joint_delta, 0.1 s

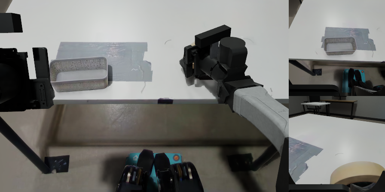R joints 10 123 94 13 -16 -5, 610 -106 50, 87 42 -26, 44 -90 1, 56. L joints 1 84 109 -65 0 -1, 347 254 231, 76 2 -65, 2 -100 0, 73. Camera 71 31 611, 58 1 -81, 0 -100 -1

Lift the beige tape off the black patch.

R502507506490505507501
